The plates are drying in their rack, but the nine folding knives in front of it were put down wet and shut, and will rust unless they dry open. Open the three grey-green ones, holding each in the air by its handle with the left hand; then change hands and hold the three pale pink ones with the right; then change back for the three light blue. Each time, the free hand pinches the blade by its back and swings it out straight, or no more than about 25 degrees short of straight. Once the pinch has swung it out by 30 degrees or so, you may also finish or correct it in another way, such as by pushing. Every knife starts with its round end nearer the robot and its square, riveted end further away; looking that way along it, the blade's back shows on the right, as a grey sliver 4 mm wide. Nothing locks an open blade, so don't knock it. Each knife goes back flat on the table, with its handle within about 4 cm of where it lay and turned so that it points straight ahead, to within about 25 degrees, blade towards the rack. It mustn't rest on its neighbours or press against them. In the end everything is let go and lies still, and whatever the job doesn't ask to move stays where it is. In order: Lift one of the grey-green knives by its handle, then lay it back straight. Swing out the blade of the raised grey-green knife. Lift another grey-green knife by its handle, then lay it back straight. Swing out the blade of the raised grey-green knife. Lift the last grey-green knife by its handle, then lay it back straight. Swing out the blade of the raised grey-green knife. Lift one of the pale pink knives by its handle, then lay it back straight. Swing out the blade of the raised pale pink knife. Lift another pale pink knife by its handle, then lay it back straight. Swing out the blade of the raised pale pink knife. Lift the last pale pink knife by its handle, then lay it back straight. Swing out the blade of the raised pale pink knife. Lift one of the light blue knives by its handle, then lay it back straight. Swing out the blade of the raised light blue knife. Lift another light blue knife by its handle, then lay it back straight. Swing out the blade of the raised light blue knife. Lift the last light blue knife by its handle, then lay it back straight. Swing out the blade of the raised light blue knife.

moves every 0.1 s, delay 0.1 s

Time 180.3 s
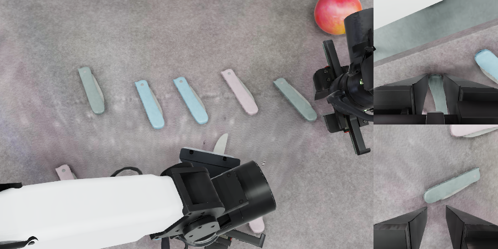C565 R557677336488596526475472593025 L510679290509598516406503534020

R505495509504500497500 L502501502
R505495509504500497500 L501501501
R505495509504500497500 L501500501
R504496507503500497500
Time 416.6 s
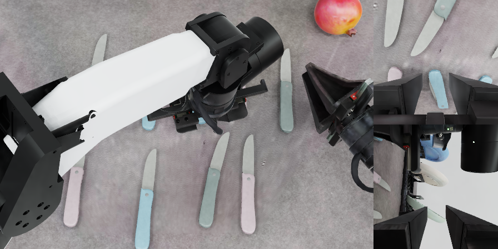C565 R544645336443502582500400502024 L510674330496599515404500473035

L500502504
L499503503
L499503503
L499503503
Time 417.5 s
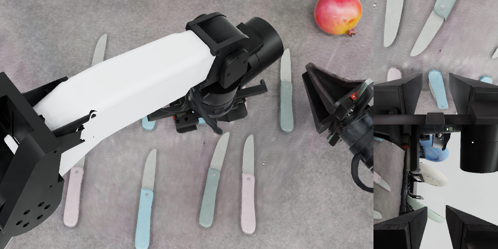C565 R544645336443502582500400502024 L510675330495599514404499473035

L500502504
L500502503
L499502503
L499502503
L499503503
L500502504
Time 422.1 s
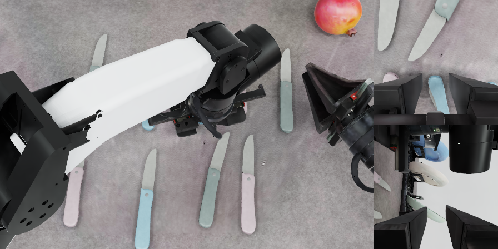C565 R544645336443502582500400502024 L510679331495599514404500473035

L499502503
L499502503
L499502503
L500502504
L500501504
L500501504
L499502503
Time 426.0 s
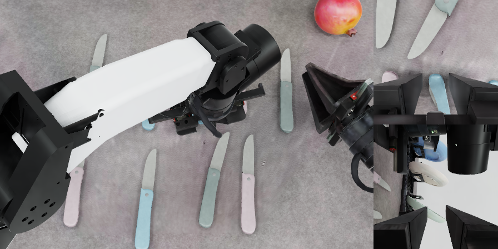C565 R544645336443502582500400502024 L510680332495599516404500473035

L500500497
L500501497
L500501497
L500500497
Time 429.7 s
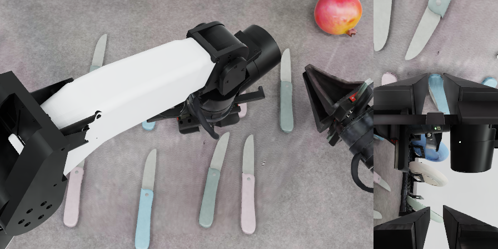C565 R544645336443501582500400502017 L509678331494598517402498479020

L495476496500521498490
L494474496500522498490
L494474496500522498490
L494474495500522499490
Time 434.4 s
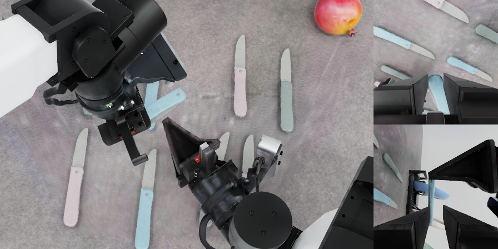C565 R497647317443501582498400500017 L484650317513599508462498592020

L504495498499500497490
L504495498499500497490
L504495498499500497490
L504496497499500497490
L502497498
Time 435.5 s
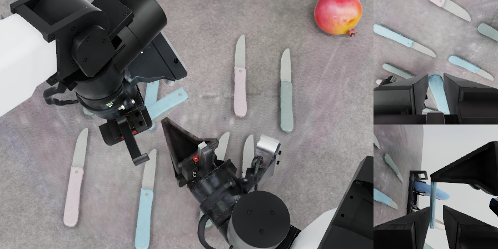C565 R496648318444502583498400501017 L485649317515599507461499592020

R496502505 L502498499
R496502503 L502497499
R498502502 L501498499
R499502501 L501498499
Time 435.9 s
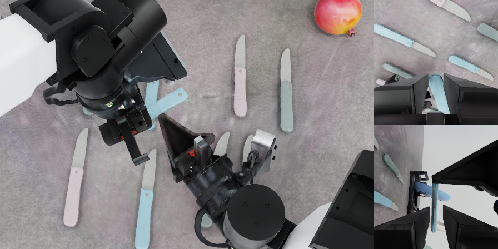C565 R495648319443502582498400501017 L485649317515599507461499592020

R500502501 L502497499
L502497500
L502497500
L501498499
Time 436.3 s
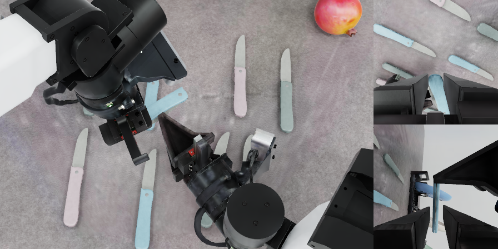C565 R495648320443502582498400501017 L485649317515599507461499592020

L501498499
L501498499
L502498499
L502498499
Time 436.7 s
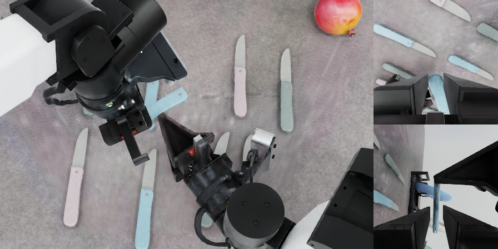C565 R495648320443503582498400502017 L485649317515599507461499592020

L501498499
L501498499
L502497499
L502497500
L502497500
L502498499
L501498499
L501498499
L501498499
L501498499
L502498499
L502497500
L502497500
L502497499
L501498499
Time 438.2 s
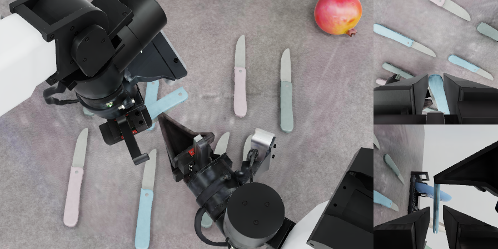C565 R495648320443502582498400501017 L485649317515599507461499592020

L501498499
R500500500500500500483 L501498499
R499500500501500500483 L501498499
R500500500500500500495 L501498499
L502498499
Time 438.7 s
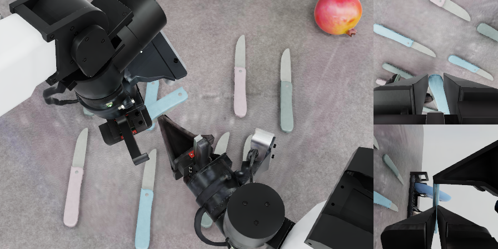C565 R495648320443502582499400501002 L485649317515599507461499592020

L502498499
L501499499
R499502497500497499499 L499499499500503499490
R498502495500495499499 L496499499500506499490
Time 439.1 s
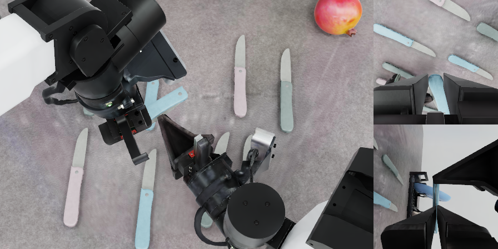C565 R495648320442502582499400501002 L485649317515599507461499592020

R495501491500490499499 L491499498500511499490
R494501488500487499499 L487499498500515499490
R492500484500483499499 L483499499500520500490
R492500482500481499499 L481499498500522500490
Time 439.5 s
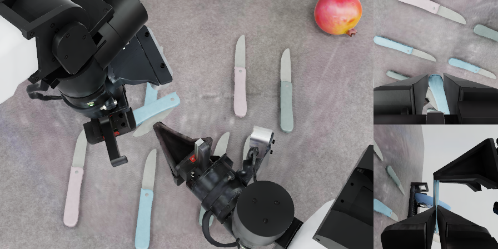C565 R493648316432502573499400501002 L481649317516599505474500597020

R491500482500480499499 L481499498500523500490
R491500482500479500499 L481499499500523500490
R492501482500479500499 L483500499501523500490
R492500482500480500499 L484500499501523500490
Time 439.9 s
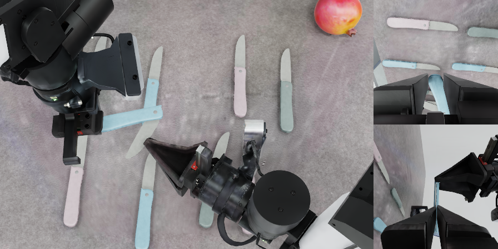C565 R490648310415502553498400501002 L473649316517598500500500600020

R492500483500480500499 L485499500501524500490
R491500485500480500499 L485499500501524500490
R491500485500480500499 L486499500501523500490
R492500485499480500499 L487499499500523500490
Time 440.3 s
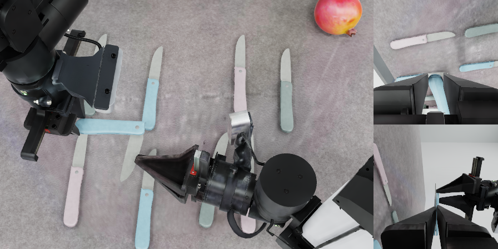C565 R487648304404502529498400500001 L467649316517598495527500596020

R492500485499479500499 L488499499500523500490
R492500485499479500499 L489500499500524500490
R492501485499480500499 L490501498500524500490
R492501486499480500499 L491501498500523500490
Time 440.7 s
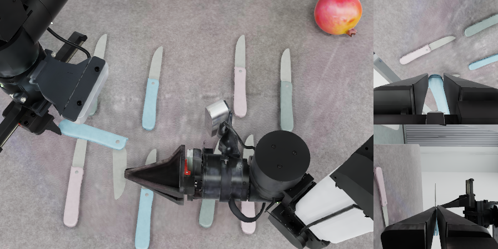C565 R483648299400502503498400500001 L463648316515599491553500585020

R491500487499480499499 L492500498500523500490
R491500487499479499499 L493500498500523500490
R495501492499487499499 L496501498500515500490
R495501493499489499499 L497501497499513499490
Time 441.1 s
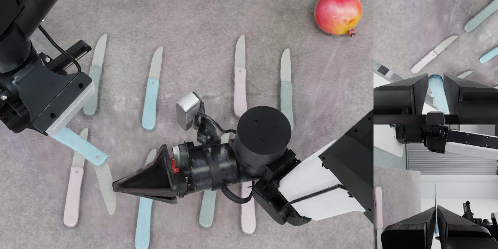C565 R480647294402502478498400500001 L459648315511599487573500568020

R494501493499488500499 L497500498500514499490
R494501492499487500499 L497500497500514500490
R494500492499488499499 L497500496499514500490
R494500493499488499499 L497500496499514500490
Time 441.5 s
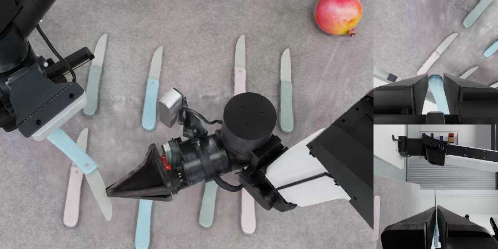C565 R478647292407501464499400500001 L458648315510599486583499556020

R495501495499491499499 L497501497499511500490
R496502496499493499499 L498501497499508501490
R497502496499494499499 L498501497499506501490
R498502497499497500499 L498501497499504501490
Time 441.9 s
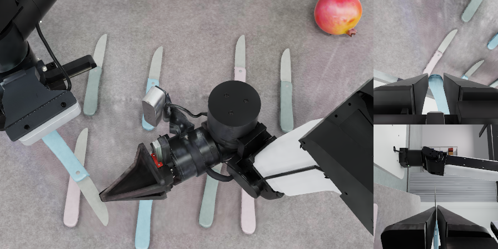C565 R477647291411502454498400500001 L458648314509598485589499545020

R499502498 L499501498
R499501498 L499500498
L499500498
L499500498
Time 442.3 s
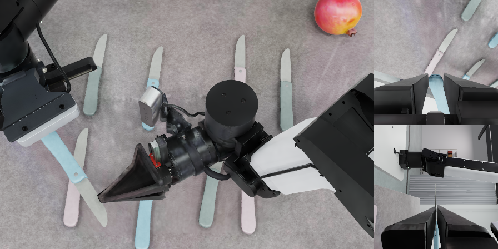C565 R476647291412501452499400500001 L458648314508598485590499543020

L499500498
L499500498
hold
hold
hold
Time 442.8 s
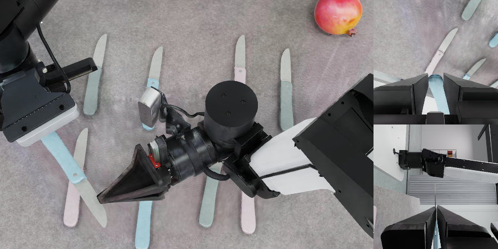C565 R476647290412501452499400501001 L458648314508598484590499543020

R500501500499499499525
R500501500499499499525
R500500500500500500516
R500497501
R500497502502500502500
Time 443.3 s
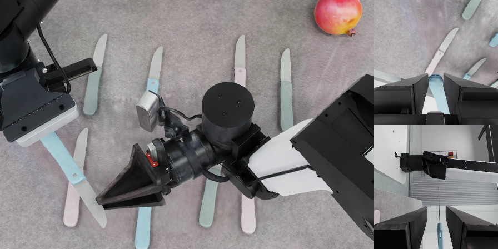C565 R476648289413502451496400503024 L457648314508598484591500542020

R500497502502501502500
R500497502503500502500
R505496505503501502500
R511497508503501502500
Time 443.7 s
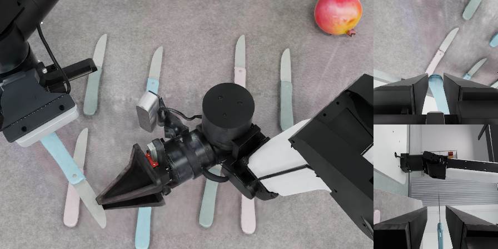C565 R476648290413501451496400504024 L457648314508598484591500543020

R513496509503505502500
R512496508503508502500
R516495513504515502500 L502500501500495500490
R522495519504520502500 L505501501500491500490
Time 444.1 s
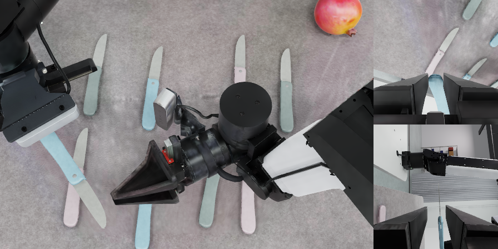C565 R481648292410502457496400505024 L457648314508598484590500543020

R527495524504521502500 L509501503500485500490
R530495526504520502500 L513502505500481499490
R521495519504514502500 L511502504500486498490
R521494518504514502500 L514502505500485498490
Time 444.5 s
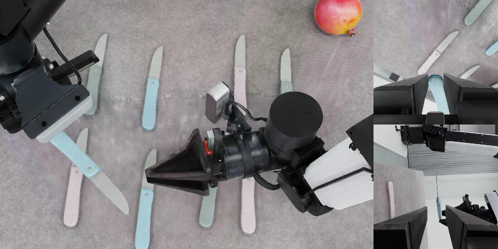C565 R492648299402503481496400505024 L460649314509598485581501559020

R526494520504516502500 L517503506500482498490
R522494518504513502500 L515503505501486498490
R522494518504514501500 L515504506501485498490
R527494520503517501500 L517505506500482498490
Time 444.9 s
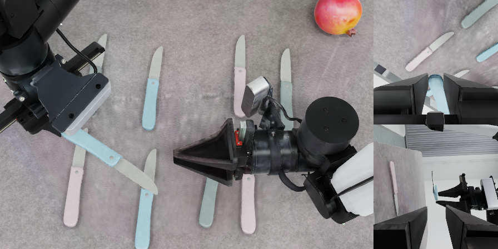C565 R500648305400502497498400505024 L464650316512599488569501572020

R522495518504514501500 L515503505500486498490
R522494518504514501500 L515503506500485498490
R528494521504516501500 L517505507500482498490
R522494518504513501500 L515504506500486498490
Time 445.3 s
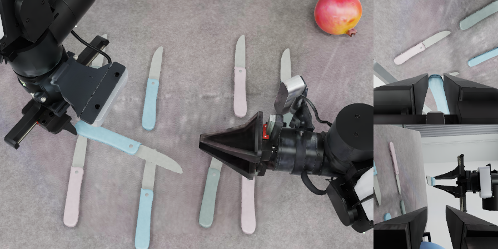C565 R509648311401502516498400505024 L468652317514599490553501585020

R523494518504514500500 L515504506501485498490
R528494520503516500500 L517505507501482498490
R523495517503514500500 L514505506501486498490
R523495517503514500500 L514506506501486498490
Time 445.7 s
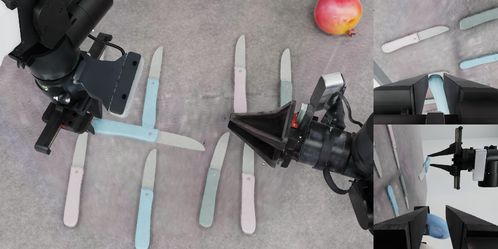C565 R518647318406502534499400505024 L473654319515599493535501594020

R529495520503516500500 L516506507501482498490
R524495517504514500500 L514505507501486498490
R524494517504514500500 L513505508501485498490
R529493520504516500500 L515506509501482499490
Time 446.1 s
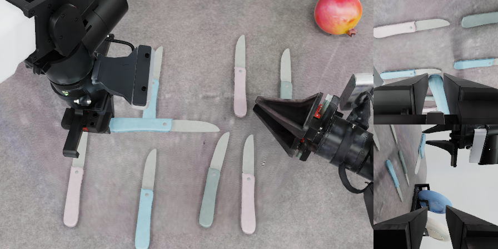C565 R527647324413503550500400505024 L477656320517598496518501598020

R524493517503514500500 L514505507501486499490
R522494515503515499500 L514506508502485498490
R525494516503518499500 L516507510502481498490
R526495518502520499500 L519509510502478498490
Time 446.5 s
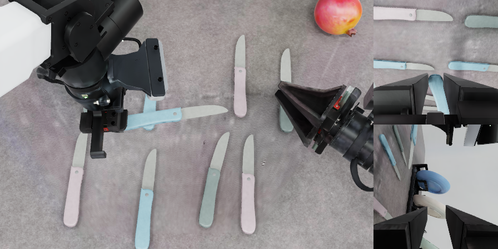C565 R536646330424502564500400504024 L481658321517599499497502600020

R522495515503519499500 L520509510501477498490
R517495511503515499500 L519509511502477498490
R513494509503512499500 L519509511502477499490
R508493505503507499500 L519509511502477499490
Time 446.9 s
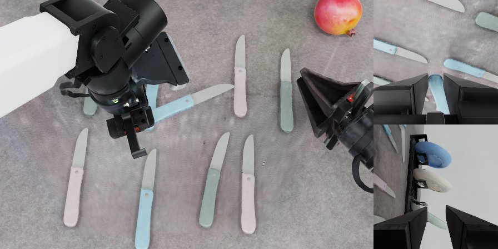C565 R543646335439503579501400505024 L487662323516599504470501595020

R505495503503505499500 L519510511502476498490
R503496502503503499500 L519510511502476498490
R503495502503502499500 L519510511502476498490
R503494501503501499500 L519509511503477498490
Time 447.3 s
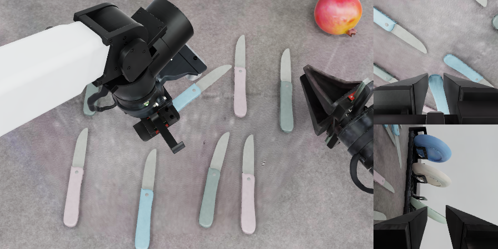C565 R544646336443504582500400505024 L493667325514599508443501583020

R502495501503501499500 L518510511503477498490
R502495501503501499500 L518510511503476498490
R502495501503501499500 L517510511502476498490
R502495501503501499500 L516509510502477498490
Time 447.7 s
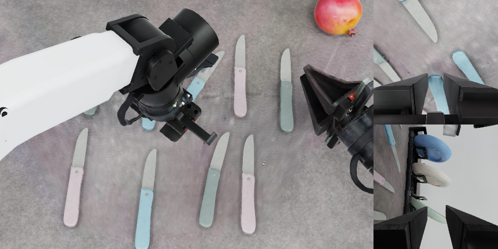C565 R544646336443504582500400505024 L499671327511599512422501563020

R503495501503501499500 L514508510502477499490
R503494501503501499500 L512507509503478499490
R502494501503501499500 L509506507503480499490
R502495501503501499500 L507504506502484499490
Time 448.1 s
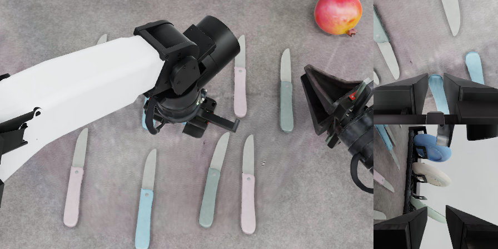C565 R544646336443503582500400505024 L503674329507599516408501540020

R502495501503501499500 L505503506502487500490
R502495501503501499500 L503504505502492500490
R502495501503501499500 L502506505502495500490
R502495501503501499500 L502508505502498500490
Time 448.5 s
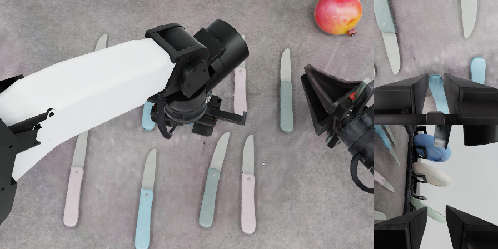C565 R544646336443504582500400505024 L504676329505599516404501526020

R502495501503501499500 L503508506503499500490
R502494501503501499500 L503506506503500499490
R502495501503501499500 L503504506503500499490
R501497501 L503504506503500499490
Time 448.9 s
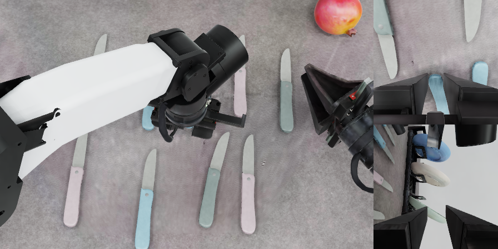C565 R544646336443503582500400504024 L504678329504599516403500525020

R501498501 L503504506
R501498500 L502503505
R501498500 L503502505
R501498500 L503501506
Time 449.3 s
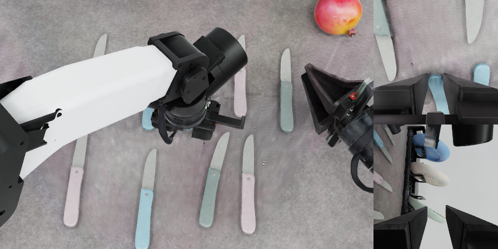C565 R544645336443502582500400503024 L504679329505599516403500525020

R501498500 L503500506
R501498501 L503500505
R501498501 L503500505
L503500505
L503500505
L502500505
L503501505
L502501504
L501500504
